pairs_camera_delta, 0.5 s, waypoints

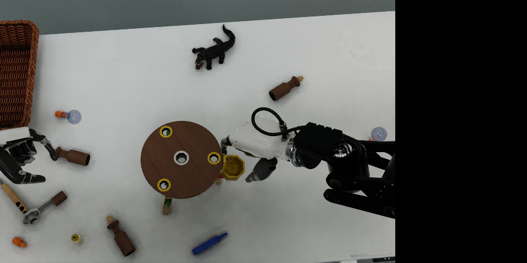R 78 69 858, -49 70 51, -68 -68 28, 58, tips -67 109 171, -72 186 182, -68 118 134, -87 121 123, -107 124 112. L -280 68 831, 83 50 25, 17 -66 73, 45, tips 29 107 189, 31 187 199, 38 127 148, 59 132 142, 80 136 135. Camera 931, 0 -38 -93

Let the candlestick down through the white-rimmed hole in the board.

R: position x=+5 y=-18 z=-27 rotation rx=+0.5 ry=-0.1 rz=+0.2 grip=+6 thumb thumb_x=+0 thumb_y=+0 thumb_z=+0 index index_x=+0 index_y=-1 index_z=+0 | L: position x=-49 y=+27 z=+31 rotation rx=+20.2 ry=-11.3 rz=+30.0 grip=-15 thumb thumb_x=+0 thumb_y=+4 thumb_z=+0 index index_x=+1 index_y=-6 index_z=+0 middle middle_x=+0 middle_y=+0 middle_z=+0 little little_x=+0 little_y=+0 little_z=+0
